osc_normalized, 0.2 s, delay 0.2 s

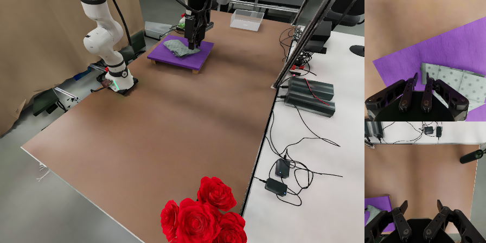R 582 -573 489, -1 -2 -100, 0 -100 2, 90. L 300 82 112, 0 1 -100, -24 -97 -1, 32. Camera 816 -1091 779, -30 50 -81, 87 49 -2

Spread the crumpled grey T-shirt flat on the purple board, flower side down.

[0.000, 0.000, 0.000, 0.000, 0.000, 0.000, -1.00, 0.003, -0.002, 0.007, 0.000, 0.000, 0.000, 1.00]
